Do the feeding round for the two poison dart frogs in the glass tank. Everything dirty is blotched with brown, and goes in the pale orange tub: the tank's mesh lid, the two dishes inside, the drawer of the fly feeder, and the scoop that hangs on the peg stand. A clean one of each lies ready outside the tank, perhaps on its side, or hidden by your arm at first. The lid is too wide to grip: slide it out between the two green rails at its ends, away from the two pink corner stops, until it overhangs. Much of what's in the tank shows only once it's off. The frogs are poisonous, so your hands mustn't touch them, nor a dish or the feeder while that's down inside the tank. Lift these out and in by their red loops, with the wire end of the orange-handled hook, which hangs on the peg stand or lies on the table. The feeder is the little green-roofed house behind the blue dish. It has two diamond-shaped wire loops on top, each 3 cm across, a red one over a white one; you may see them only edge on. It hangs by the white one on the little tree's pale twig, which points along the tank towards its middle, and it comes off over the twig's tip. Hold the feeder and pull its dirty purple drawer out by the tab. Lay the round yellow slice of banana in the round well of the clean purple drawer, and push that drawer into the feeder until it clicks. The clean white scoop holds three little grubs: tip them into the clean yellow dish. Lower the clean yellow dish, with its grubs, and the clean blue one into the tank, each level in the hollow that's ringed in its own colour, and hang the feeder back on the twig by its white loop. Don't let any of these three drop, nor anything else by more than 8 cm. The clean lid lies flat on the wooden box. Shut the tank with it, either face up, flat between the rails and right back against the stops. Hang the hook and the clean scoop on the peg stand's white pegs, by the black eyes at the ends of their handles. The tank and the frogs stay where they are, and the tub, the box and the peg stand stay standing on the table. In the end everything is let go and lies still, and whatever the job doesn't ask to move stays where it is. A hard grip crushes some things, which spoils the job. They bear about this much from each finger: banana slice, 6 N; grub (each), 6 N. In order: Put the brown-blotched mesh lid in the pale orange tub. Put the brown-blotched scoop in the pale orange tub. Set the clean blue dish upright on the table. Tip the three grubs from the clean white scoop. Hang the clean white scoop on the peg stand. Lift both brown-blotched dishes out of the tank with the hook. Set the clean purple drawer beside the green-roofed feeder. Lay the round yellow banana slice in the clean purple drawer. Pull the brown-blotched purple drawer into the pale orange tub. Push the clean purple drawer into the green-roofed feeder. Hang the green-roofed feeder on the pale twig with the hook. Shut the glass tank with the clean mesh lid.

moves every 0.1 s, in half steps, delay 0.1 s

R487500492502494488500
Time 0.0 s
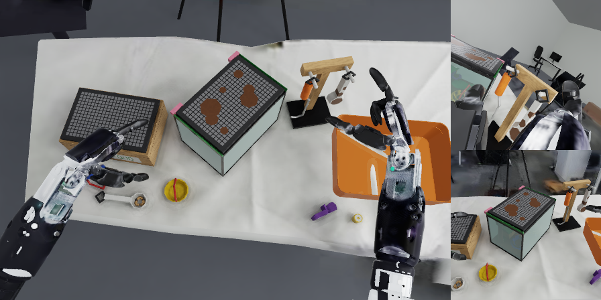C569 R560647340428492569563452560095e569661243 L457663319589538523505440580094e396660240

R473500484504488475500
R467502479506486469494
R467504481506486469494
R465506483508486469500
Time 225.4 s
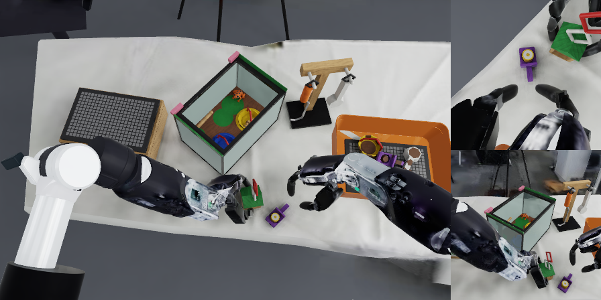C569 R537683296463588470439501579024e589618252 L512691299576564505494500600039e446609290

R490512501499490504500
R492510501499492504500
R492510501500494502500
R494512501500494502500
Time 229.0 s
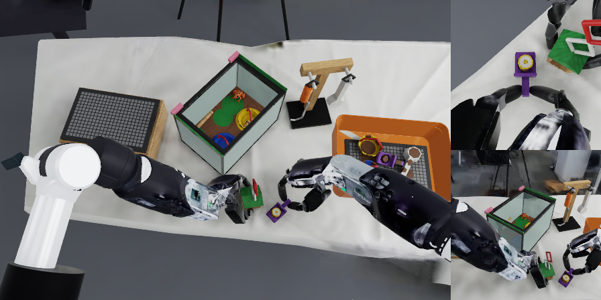C569 R532687297460586467437500578007e587622255 L512691299576564505494500600039e446609290

R506500515498520500499
R507504517496532501499
R507506517494536501499
R506506513494536501499
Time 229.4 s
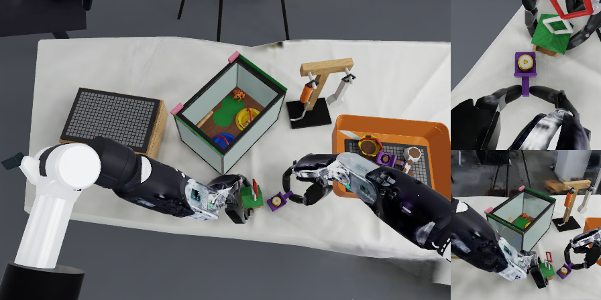C569 R534688301454585473453503588007e587622254 L512691299576564505494500600039e446609290

R501506510496536501499
R501506506496536501499
R498508502496522503499
R496510499498510502499
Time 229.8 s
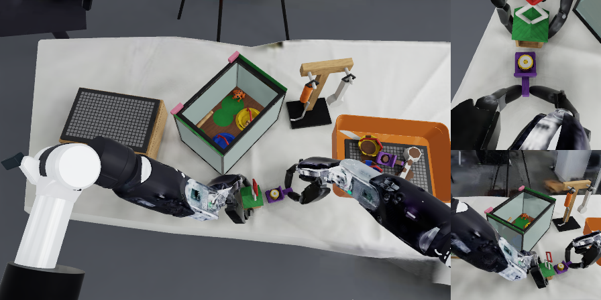C569 R534689303449584482475505597007e589624252 L512691299576564505494500600039e446609290

R494508499
R492508499500504500499
R492508499
R492510499498504502499
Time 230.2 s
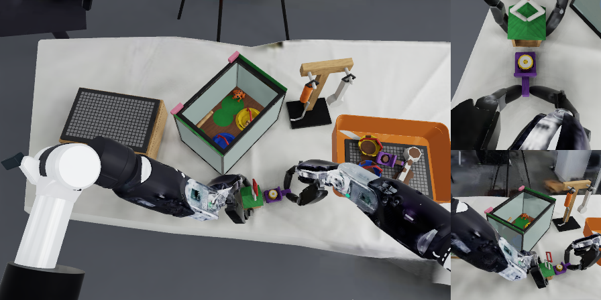C569 R533691303448584485480506598007e589625252 L512691299576564505494500600039e446609290

R496506499
hold
hold
hold
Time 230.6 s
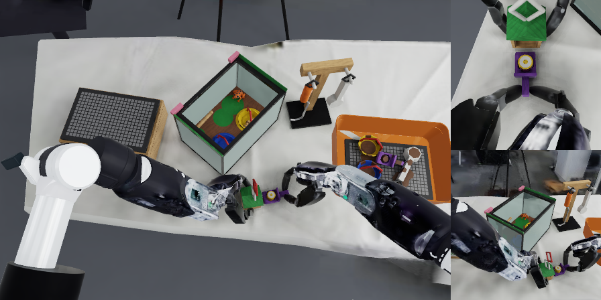C569 R532692302447583485482506598007e588626252 L512691299576564505494500600039e446609290

hold
R492498499500504500499
R484498498
R477498497
R473500496
R471500496
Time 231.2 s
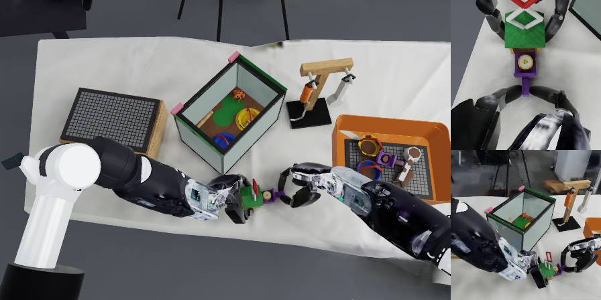C569 R529692302447584486484507598007e588627252 L512691299576564505494500600039e446609290

R469502494
R479502497
R483500496
R483500496
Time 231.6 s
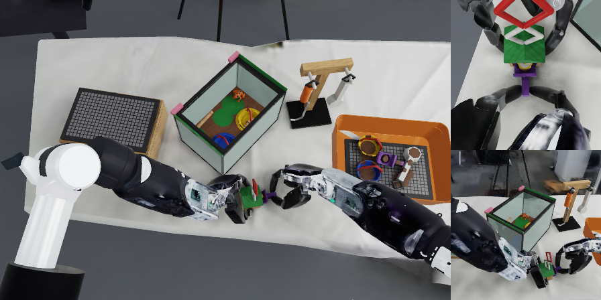C569 R525693301447583486484506599006e587628253 L512691299576564505494500600039e446609290

R481500497
R487500496
R485500496
R485500496
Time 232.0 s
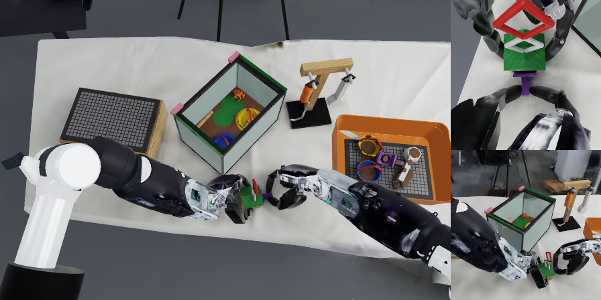C569 R523693301447583486484506599006e586628254 L512691299576564505494500600039e446609290

R483500496
R483500496
R487500496
R489500496
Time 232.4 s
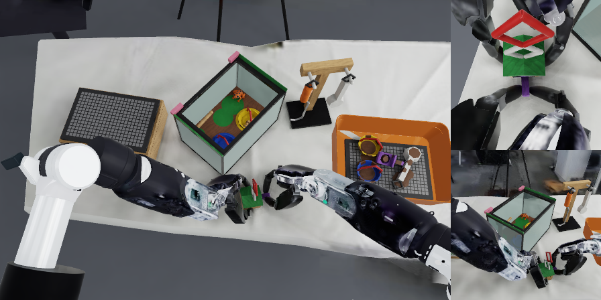C569 R521692301447584486484506599006e586629254 L512691299576564505493500600039e446609290

R489500496
R489500496
R489500496
R489500496
R489500496
R489500496
R489500496
R489500496
R489500496
R489500496
R489500496
R489500496
R496500499500498500527
R500502502500498500527
R500502502500498502516
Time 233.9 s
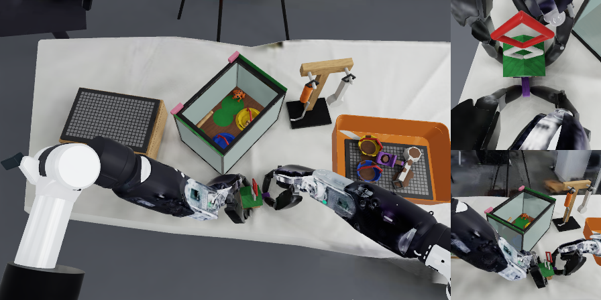C569 R521693301447584486485506599014e585629254 L512691299576564505493500600039e446609290

R502500502500500500505
R508488503
R517474504
R532464510
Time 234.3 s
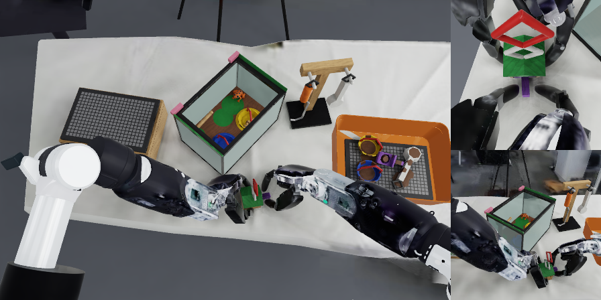C569 R521692301447583486484507598022e586628254 L512691299576564505493500600039e446609290

R542462514
R540468512
R534476511
R519488505
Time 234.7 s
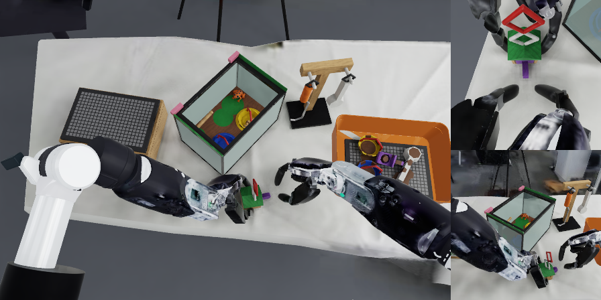C569 R529685303447583486484507598022e589623252 L512691299576564505493500600039e446609290

R507494505
R500496502
hold
hold
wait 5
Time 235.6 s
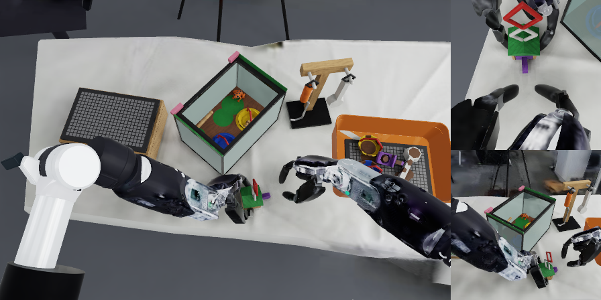C569 R530684303447584486484506599022e590622251 L512691299576564505493500600039e446609290

L500500500500500500526
L500500500500500500526
L500500500500500500515
L500500500500500500505
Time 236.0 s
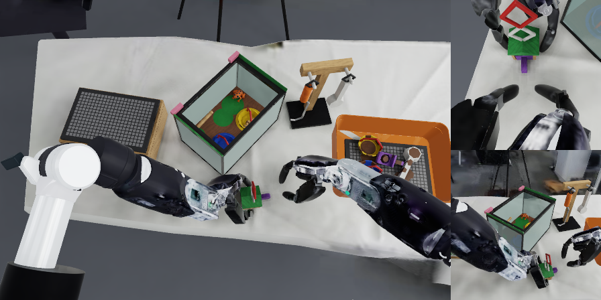C569 R530684303447584486484506599022e590622251 L512691299576564505493500600051e446609290

hold
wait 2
L494490499500500500505
L486480498500500500505
L484474500502500500505
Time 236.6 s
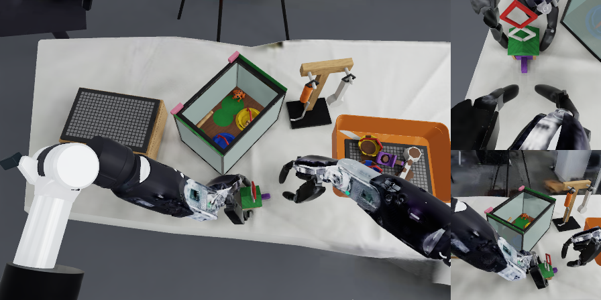C569 R530684303447584486484506599022e590622251 L511690298576564505494500600053e445608290

L484474500502500500512
L482474501500500500512
L482474501500498500507
L482474501
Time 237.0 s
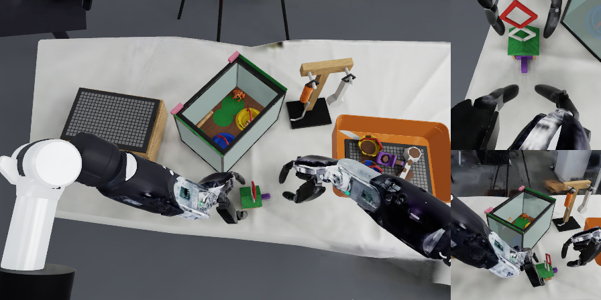C569 R530684303447584486484506599022e590622251 L508685298576564505494500600062e442603289

L484476500
L482478501500500500510
L478480499500500500510e484472490
L482484499500500500507e489476492
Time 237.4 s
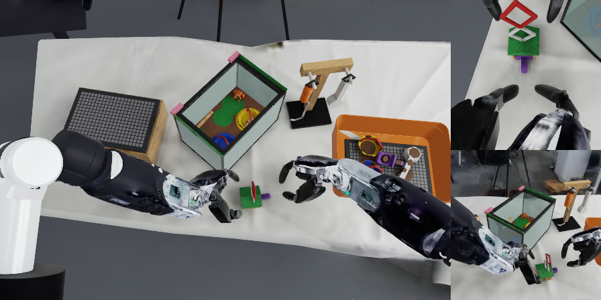C569 R530684303447584486484506599022e590622251 L504681298576564506493500600067e438599288

L492490499
L498496500
hold
hold
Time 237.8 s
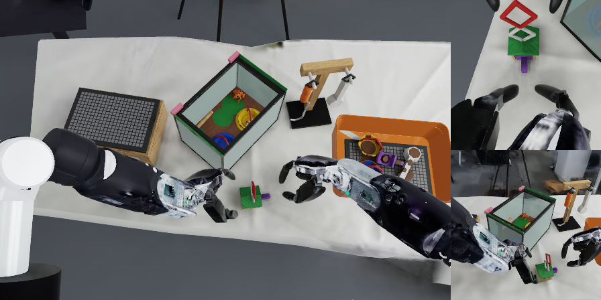C569 R530684303447584486484506599022e590622251 L502679298576564506493499600069e437597287

L499498496500502498500e496502501
L502498488497504494500e488508502
L508498475495508491500e476520503
L511498464492510485500e464532503
L512492458491512481500e454542503
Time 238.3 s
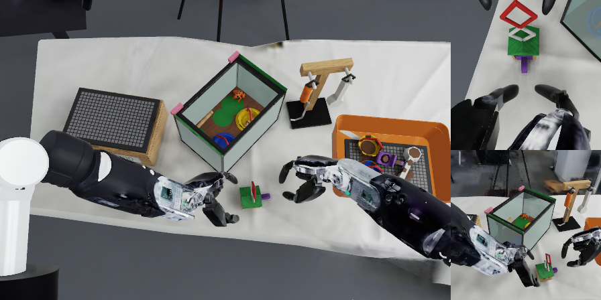C569 R530684303447584486484506599022e590622251 L504678295580561501498501600069e433600287

L509486454491514477500e445548498
L508478456494514473500e436554493
L502470461498512470500e431558486
L497462468502508469500e426560476
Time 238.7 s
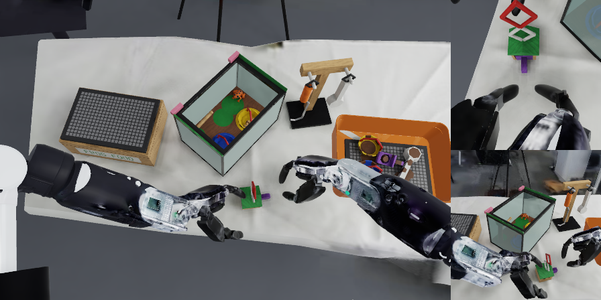C569 R530684303447584486484506599022e590622251 L506674286588545490510504599069e422609286

L489456479508506471500e422560467
L478454489514502472500e423556457
L468454501519498475500e424550448
L461454508523494478500e427542442
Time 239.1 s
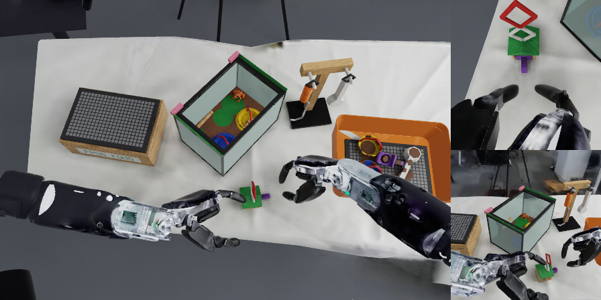C569 R530684303447584486484506599022e590622251 L504664282596527488515491599069e407620279

L453458513528490484500e430534437
L446462516531490489500e436524433
L442466517532488495500e442516432
L440472517533486501500e450506433
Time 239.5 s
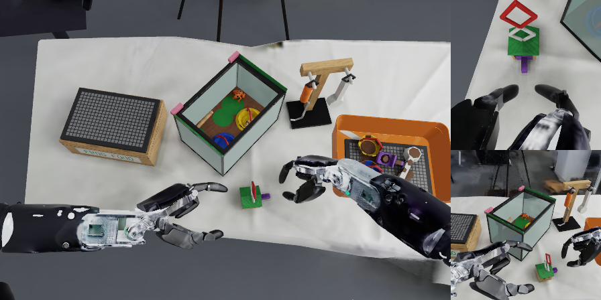C569 R530684303447584486484506599022e590622251 L494655285598518498508467594069e394626267

L443476514533486505500e457500438
L445480514532488510500e463494443
L451484511528490510500e470490450
L459488508524490511500e478488457
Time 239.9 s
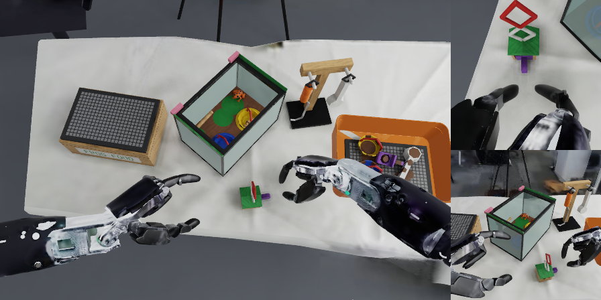C569 R530684303447584486484506599022e590622251 L483650288597521511502445584069e386626255

L468490505518492512500e483488466
L476492501513494508500e488490475
L486496502509498505500e494494485
L494500501e497498494
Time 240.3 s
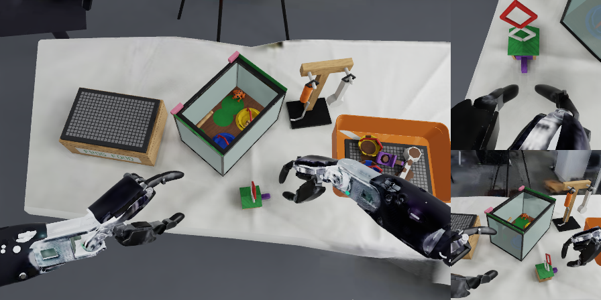C569 R530684303447584486484506599022e590622251 L478648289595525519502435576069e382624249

hold
hold
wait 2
L497502505502498502500e500502498
L490504518507496503500e500506498
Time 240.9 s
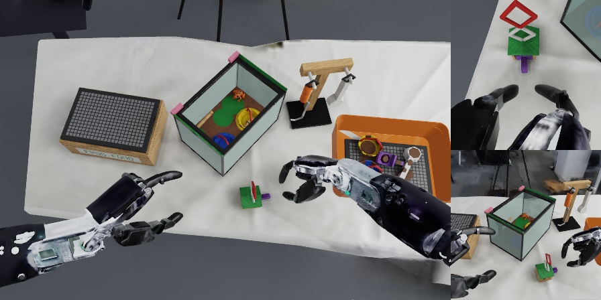C569 R530684303447584486484506599022e590622251 L477648290595526519503434575069e382624248

L483512533513496506500e499510496
L473518548520494511500e499516492
L460526560523490517500e499520490
L447534566523486521500e498522486
